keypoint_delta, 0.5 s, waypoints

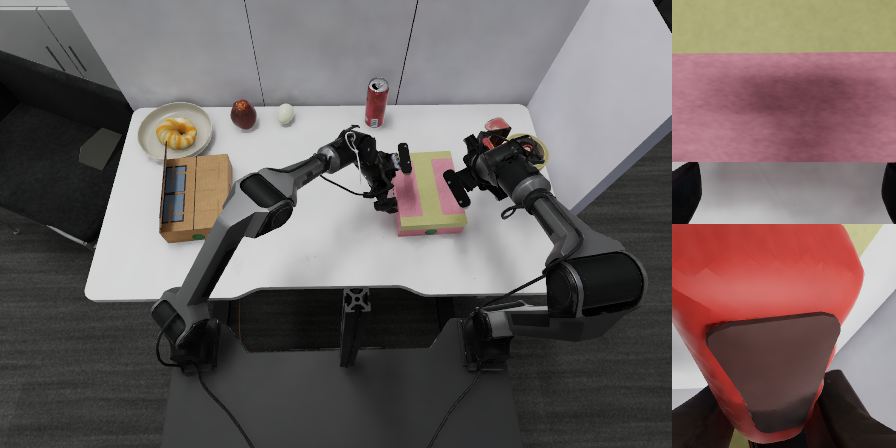R 317 740 514, 15 84 51, -49 -39 78, 31. L 142 877 543, 43 90 4, 7 1 -100, 99. Camera 934, 1 89 46, 100 -1 0

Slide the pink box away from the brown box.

R502500498489488524518513475 L516506493494500492499501502
